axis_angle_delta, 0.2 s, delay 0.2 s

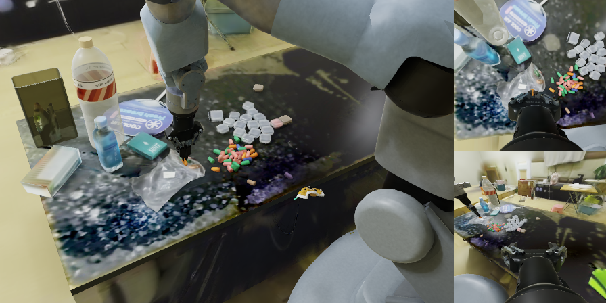R 291 -336 187, 77 20 -61, 25 -97 -1, 103. L 520 185 69, 13 -6 -99, -37 -93 0, 6. Camera -129 682 762, 54 -55 -64, -71 -71 1

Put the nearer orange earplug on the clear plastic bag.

left position: 2.4 3.4 -1.5; rotation: 0.05 0.01 1.00 7.5; gripper: 0.5
